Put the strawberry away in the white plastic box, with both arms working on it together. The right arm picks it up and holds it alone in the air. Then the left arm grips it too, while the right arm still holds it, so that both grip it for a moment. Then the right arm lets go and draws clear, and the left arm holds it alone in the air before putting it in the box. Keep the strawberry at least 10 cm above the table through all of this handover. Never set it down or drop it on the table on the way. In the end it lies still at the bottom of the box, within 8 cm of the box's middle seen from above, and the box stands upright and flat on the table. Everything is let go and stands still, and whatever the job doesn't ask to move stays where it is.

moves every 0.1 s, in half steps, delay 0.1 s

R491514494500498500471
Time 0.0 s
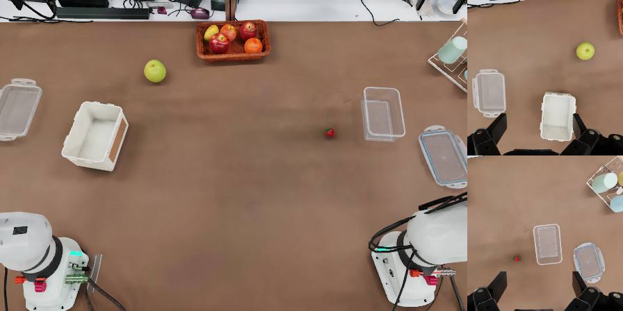C566 R633665431503600500599497486087e636614313 L370668430499600505600501493089e366614308

R485528489500496500471
R470550479500488500473
R462566471500480500490
R455572461501474502500
R453572452503472500500
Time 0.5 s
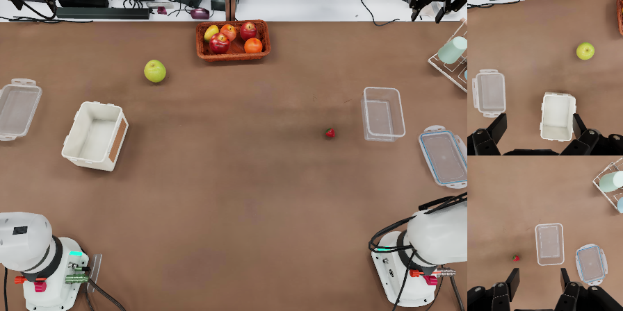C566 R628676430503600498600497495059e635613311 L370668430499600505600501493089e366614308

R453570445504470502500
R455568441504470502500
R456568443504470502500
R457568444502470503500
R457568447502470503500
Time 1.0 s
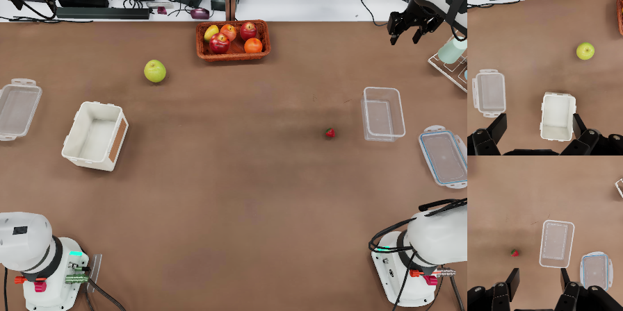C566 R620691423503600499599497513059e634612306 L370668430499600505600501493089e366614308

R455570448502472503500
R454570450504472505500
R452568451504472505500
R455568451504470505500
R455566451504470505500
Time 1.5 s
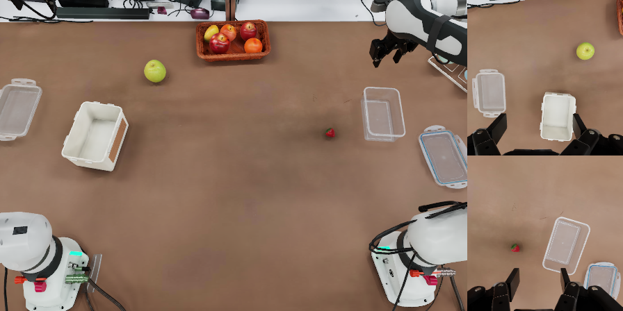C566 R612707417504600499595497531059e633612304 L370668430499600505600501493089e366614308

R456568453502470506500
R456568453502472506500
R456568456502472506500
R456568456502472506500
R455570458502472506500
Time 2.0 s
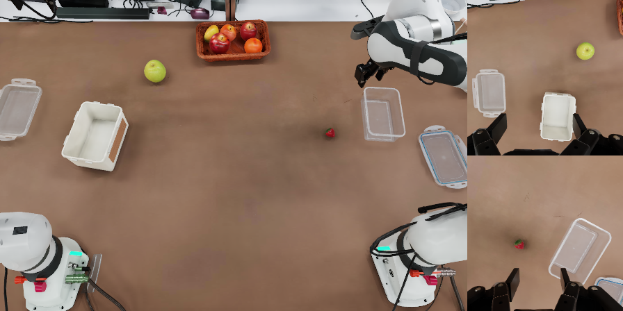C566 R605722411503600499588498547059e632612304 L370668430499600505600501493089e366614308

R456574463502472506500
R457578467502472506500
R456582470499472506500
R456586473499472506500
R457586474499470506500
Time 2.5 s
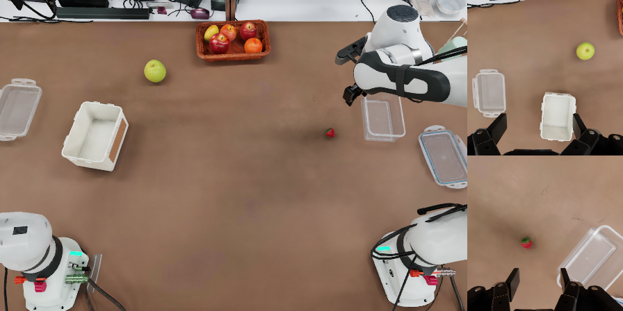C566 R599737405502600500578498562059e631612306 L370668430499600505600501493089e366614308

R459588478499470506500
R462590478498472504500
R472562486498480504500
R476558490500486503500
R481552494501488502500
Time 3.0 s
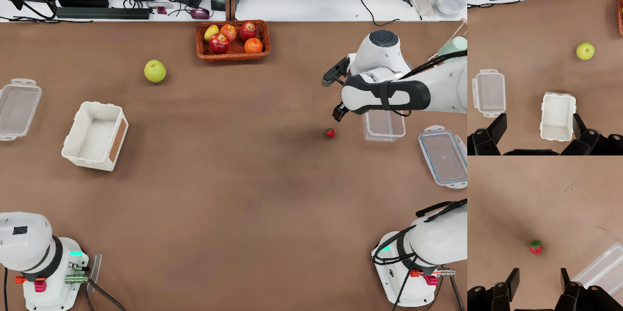C566 R594750402501600499570500572059e629614313 L370668430499600505600501493089e366614308

R483550493501490502500
R487538492501492502500
R489534495500494500500
R493530497
R494528499
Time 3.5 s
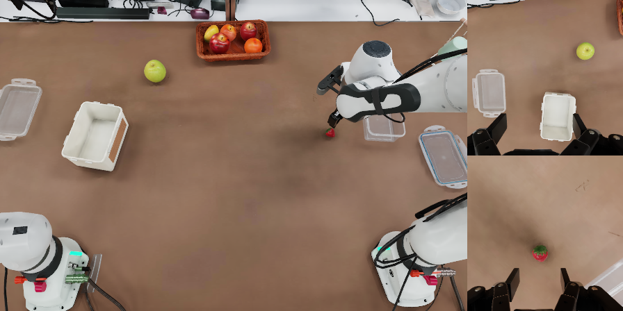C566 R592758400500600498568501573059e627616318 L370668430499600505600501493089e366614308

R496526501
R496524501
R496522501
R496522501
R497522500
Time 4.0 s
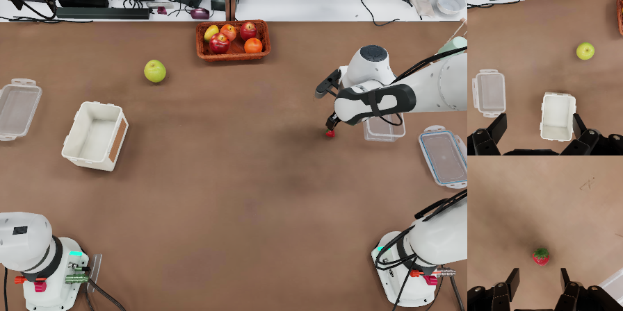C566 R591762400499600498567502574059e627617321 L370668430499600505600501493089e366614308

R497516500
R498510501
R498504501
hold
R498522501504488499500
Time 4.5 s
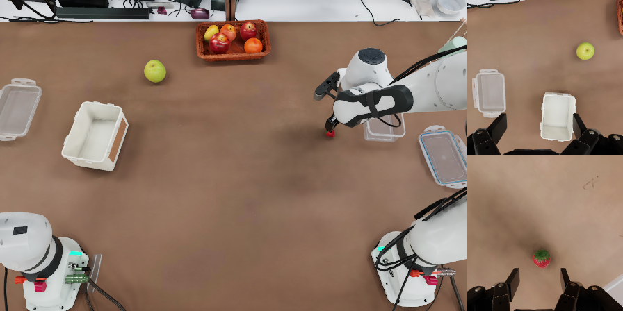C566 R591764400499600498567502574059e626618324 L370668430499600505600501493089e366614308

R500542500504480499500
R499542498503482498500
R500548497502480499500
R501544502502480499500
R502540503500480500500
